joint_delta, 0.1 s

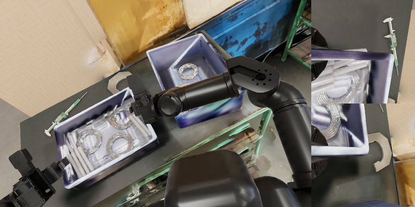R joints 76 -175 -77 -90 -145 1 -57, 532 184 130, 63 31 -71, 26 -95 -19, 20. L joints 49 59 81 -119 135 70 53, 342 514 155, 65 9 -75, 28 -95 13, 19. Camera -3 -1 875, 56 12 -82, -16 -95 -25

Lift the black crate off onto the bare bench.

R525500502500526496495480 L514488483481464485466481
